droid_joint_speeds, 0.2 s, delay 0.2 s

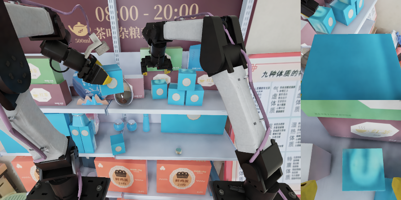R joints 33 125 123 -54 14 19, 480 17 440, 59 9 -80, 16 -99 1, 88. L joints 14 70 69 -71 50 70, 255 185 500, 38 -70 -61, -89 -45 -4, 70. Camera -246 0 670, 88 6 -47, 5 -100 -2

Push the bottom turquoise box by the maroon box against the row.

[-0.01, 0.01, 0.01, -0.02, -0.01, 0.01, 0.07, 0.00, 0.00, -0.01, -0.01, 0.01, 0.01, 0.68]
